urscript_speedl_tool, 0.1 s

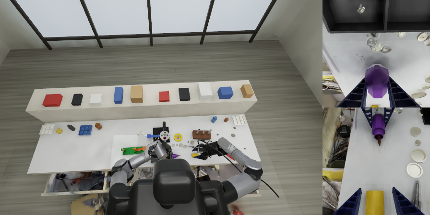R 255 1263 276, -71 70 -7, -10 0 100, 48. L 88 1300 267, 34 94 3, -8 0 100, 31. Camera 1317, 0 87 49, 100 0 0

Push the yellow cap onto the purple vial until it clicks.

speedl(in_tool([-0.040, -0.003, -0.053, 0.00, 0.00, 0.00]), a=5) # right
rq_move(134) # right
speedl(in_tool([0.000, 0.000, 0.000, 0.00, 0.00, 0.00]), a=5) # left
rq_move(255) # left
